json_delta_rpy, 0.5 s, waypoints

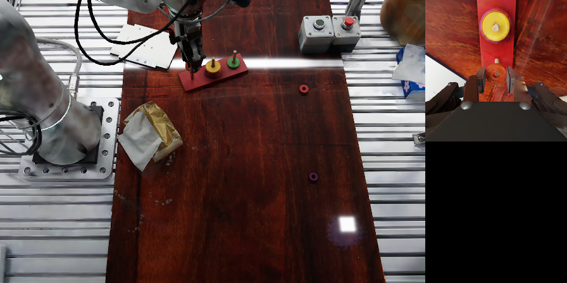R 301 172 78, -1 0 -100, 36 -93 0, 30. Camera 360 -353 847, -1 38 -93, 100 0 0

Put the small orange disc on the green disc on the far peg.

{"arm": {"position": {"x": 12.3, "y": 4.7, "z": 20.7}, "rotation": {"roll": 0.1, "pitch": -0.5, "yaw": 0.2}, "grip": 0.00}}
